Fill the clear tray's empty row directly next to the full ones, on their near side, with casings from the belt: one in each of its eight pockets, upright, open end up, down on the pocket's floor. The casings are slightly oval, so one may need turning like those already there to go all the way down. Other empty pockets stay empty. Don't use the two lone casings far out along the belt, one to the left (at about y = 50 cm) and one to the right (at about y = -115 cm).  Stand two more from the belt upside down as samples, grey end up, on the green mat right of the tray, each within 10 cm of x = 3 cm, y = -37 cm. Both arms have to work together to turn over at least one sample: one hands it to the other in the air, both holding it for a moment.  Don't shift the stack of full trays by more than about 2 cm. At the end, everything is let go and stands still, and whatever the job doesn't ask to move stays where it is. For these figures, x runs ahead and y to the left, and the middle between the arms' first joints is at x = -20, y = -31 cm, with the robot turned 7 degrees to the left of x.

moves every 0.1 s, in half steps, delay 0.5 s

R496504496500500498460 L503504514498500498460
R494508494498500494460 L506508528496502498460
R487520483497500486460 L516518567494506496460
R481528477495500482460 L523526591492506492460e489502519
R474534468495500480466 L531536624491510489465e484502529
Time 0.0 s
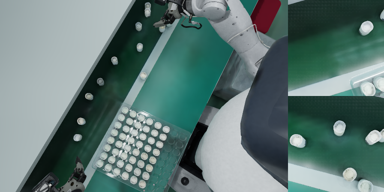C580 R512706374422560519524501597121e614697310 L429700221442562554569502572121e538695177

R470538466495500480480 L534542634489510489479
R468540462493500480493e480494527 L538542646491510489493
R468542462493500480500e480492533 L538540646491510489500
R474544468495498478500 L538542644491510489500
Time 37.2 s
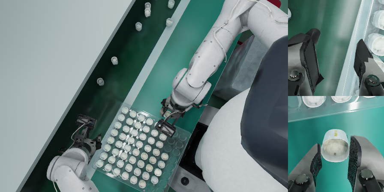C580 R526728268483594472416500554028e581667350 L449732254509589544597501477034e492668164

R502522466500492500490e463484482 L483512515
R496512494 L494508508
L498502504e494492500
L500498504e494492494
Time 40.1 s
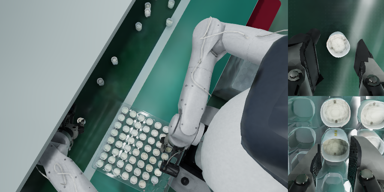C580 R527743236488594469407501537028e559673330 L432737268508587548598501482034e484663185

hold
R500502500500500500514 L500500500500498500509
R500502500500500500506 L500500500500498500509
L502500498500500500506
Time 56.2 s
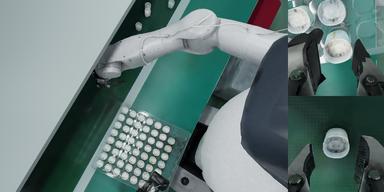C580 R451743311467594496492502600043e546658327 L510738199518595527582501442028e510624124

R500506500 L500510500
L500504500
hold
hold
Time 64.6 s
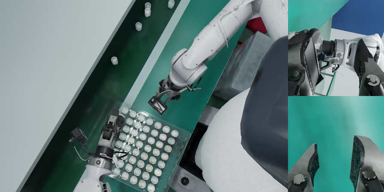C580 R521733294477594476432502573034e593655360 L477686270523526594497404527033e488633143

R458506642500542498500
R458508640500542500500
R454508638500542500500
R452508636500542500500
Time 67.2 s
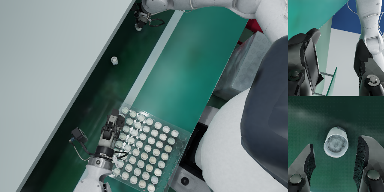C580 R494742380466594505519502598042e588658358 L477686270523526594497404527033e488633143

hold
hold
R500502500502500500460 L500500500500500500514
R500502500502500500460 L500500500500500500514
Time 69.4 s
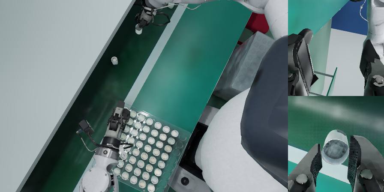C580 R495725364458589481524531592027e598654361 L482690277524525594497404527047e485636148

R520468403441514517490 L520518529498500500500
R518472403441514517490 L518516529e497526520
R516474399439514517490 L518514527e499526518
R514474401439514517490 L515510525
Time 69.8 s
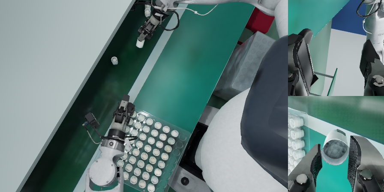C580 R498715345443566451525570567027e609656360 L486693283523525594497404527047e483640153

R510474400439512517490 L513508521
R503478412443510515490e512562459 L507506514
R498484426449510513490e507566454 L504504508
R495486452463508510490 L500504504
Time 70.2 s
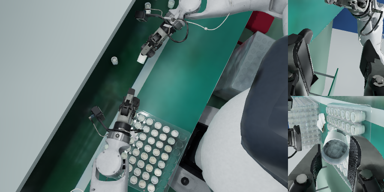C580 R500707324430532436518594528027e618659357 L490696289524526594497404527047e481643158

R494494470478506505490
R495496488490504503490 L496502500
R496498496 L496502500
R498500500
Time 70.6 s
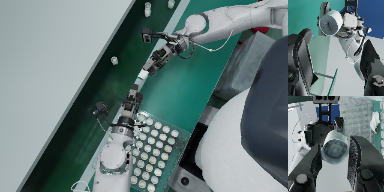C580 R501701307423497437507599487027e621667351 L493697293524526594497404527047e481646161

hold
hold
L502504502498498502500
L504508506
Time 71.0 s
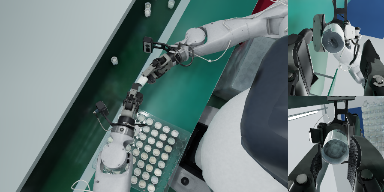C580 R500699301421486441503596473027e621673347 L493697293524526594497404527047e481646161

L510508509
L510510507
L508508506
L507506510
L509504513
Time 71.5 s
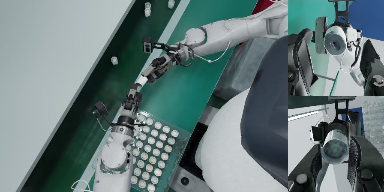C580 R500699301421486441503596473027e621673347 L492698293522527594498404528047e481646161

L509504511
L509504511
L509504511
L506504506
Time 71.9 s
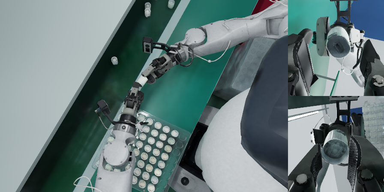C580 R500699301421485441503596472027e621673347 L493699295522527594498404528047e480647163

L502502502
hold
hold
hold
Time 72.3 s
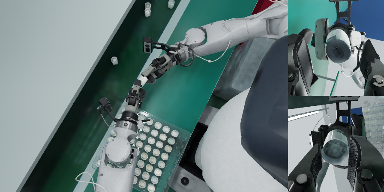C580 R500699301421485441503596472027e621673347 L495700297522527594498404528047e480648165

L502500500500500500460
L502502500500500500460
L502502500500500500465
L502500498500500500474
L502500498500500500474
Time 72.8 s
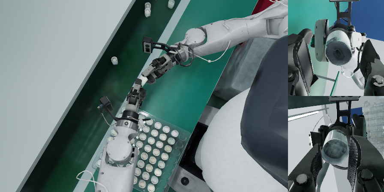C580 R500699301421485441503596472027e621673347 L495700298522527594498404528047e480649166

L502500500500500500474
hold
hold
hold
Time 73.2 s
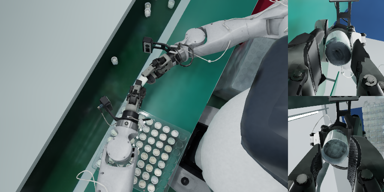C580 R500699301421485441503596473027e621673347 L495700298522527594498404528027e480649166

hold
R500500500500500500514
R500500500500500500513
R500498500500500500511
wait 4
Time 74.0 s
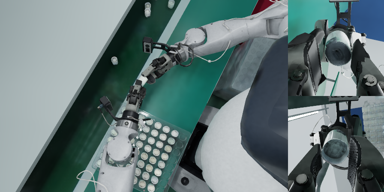C580 R500700301421485441503596473032e621673347 L496700298522527594498404528027e480649166

R505504510 L494498494
R513506521 L491498487
R525516548504500496500 L497506476497508510490
R532522570508502492500 L508514468493516520490
R525532598523508481500 L529532480488524531490
R516538611534512470500 L546542495486530539490
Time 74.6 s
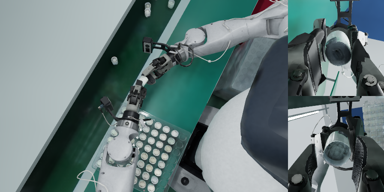C580 R500699301421485441503596472038e621672347 L496700298522527594498404528027e480649166

R509536619544514462500 L560544507484534541490
R505532616548516459500 L559542513484534543490
R503530616548516459500 L557540515486534543490
R501530616548516459500 L559542515486536541490e490500566
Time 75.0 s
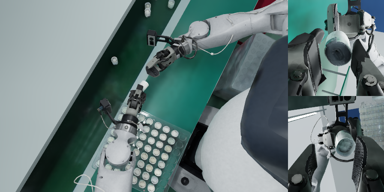C580 R504702311420491441507597476038e624667350 L497703293527533591510406531027e480646165

R497530618548516459500 L557544517484536541490e492502572
R493526616548516461500 L555544519486534541490
R490526614548516463500e470526502 L553544519486536543490
R488528609546516463500e454542499 L553550517484536543490
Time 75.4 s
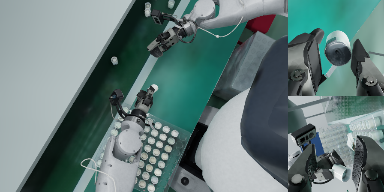C580 R506712334417530453533594502038e627654356 L507712295533553578545418536027e477644173

R484532605544516462500 L549550519484536543490
R482534603544516460500 L549552517484536543490
R480536597542516460500 L543554516484536543490
R479536593542516462500 L539556514484536543490e546496607
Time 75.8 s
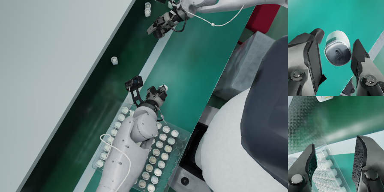C580 R507721359429568480563573527038e625650358 L518721298531571563575441529027e475644189

R482536575540514464500 L525550511486532539490e547498589
R483536557536510468500 L522544507488526533490
R486528531523506477500 L508532502491518524490
R495514526519506483500 L502520502495512516490
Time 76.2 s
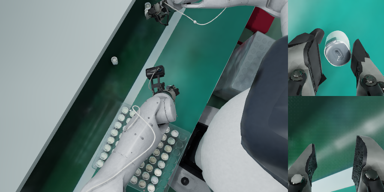C580 R508728380450586511582543537038e615657358 L527730302522585548593467516027e477641208

R499498524515504491500e453448509 L494510502498506508490
R497490516508500496500 L498504500
R496494504
hold
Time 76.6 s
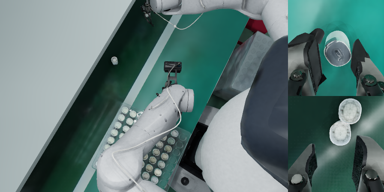C580 R506738396476589540593509535038e595658359 L534741304506594535600496494027e487640228

hold
hold
R500506500500500498505 L500504498
R502512500500500498505 L500506500
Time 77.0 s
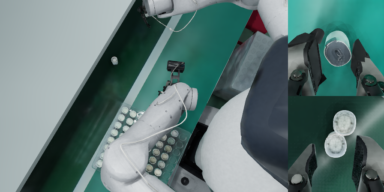C580 R506739399482587546594501533038e586649361 L534742304502594533600501490027e489639231

R502514498 L500508500
R502516498 L502510500
R500516498 L502510500
R500512498 L502506500
R500512498e490490501 L502504500
R500514500e488488501 L502506500e498516494
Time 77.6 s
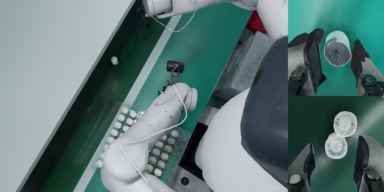C580 R505740399483587547594501533043e586649361 L534743304502594533600501490027e489639231

R500510504 L502508500e500518492
R498510502 L502506500
R500500500 L500500500
R500500500
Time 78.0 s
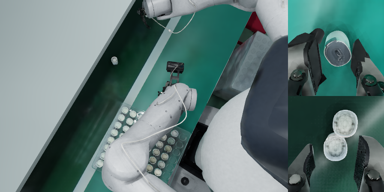C580 R506743399483587546594501533043e585650360 L534745304502595533600501490027e490640231

hold
hold
hold
hold
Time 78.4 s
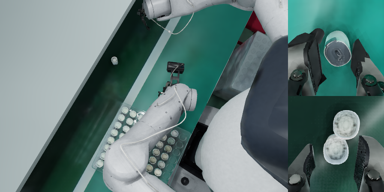C580 R505744399483587546594501533043e583649360 L534746304502594533599501490027e490642231

R502506500 L500500500500500500514
R502514498 L500500500500500500512
R502512498 L500488500500500500511
R502506498 L500476500
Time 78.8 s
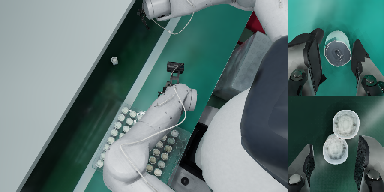C580 R505744399483587546594501533043e583649360 L534746304502594533599501490027e490642231

L490448495502496496500
L481426489503492490500
Re494484504 L457414478509480474500
Re492482504 L442410469516470461500e430500354
R498496504 L424414460519460453500e440516322
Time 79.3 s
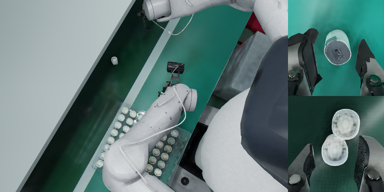C580 R506746399483587546594500533043e583650360 L534745304502594533599501490037e490642230

R496498500 L426416458519458447500
L422420456519458445500
L418422455519456447500
L417426453519456449500
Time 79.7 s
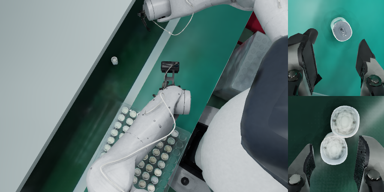C580 R506747399483587546594501533043e582649360 L529730301511592538599488499038e481636217

Re492480504 L419428453521456449500e536512368
Re490478503 L415430453519456449500e543512382
R500496504 L415432451519458447500
L415434451519458447500
